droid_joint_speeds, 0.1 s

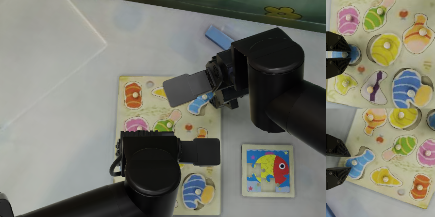R joints -46 -14 89 -57 20 18 50, 401 -58 45, 3 9 -100, 88 46 7, 19. L joints -12 9 -65 -78 -53 69 -59, 237 81 27, -2 14 -99, -99 -15 0, 11. Camera 157 15 1035, 20 3 -98, 13 -99 0

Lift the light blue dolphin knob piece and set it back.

[0.00, 0.00, 0.00, 0.00, 0.00, 0.00, 0.00, 0.82, -0.12, 0.05, -0.17, -0.04, 0.30, 0.14, 0.14, 0.92]
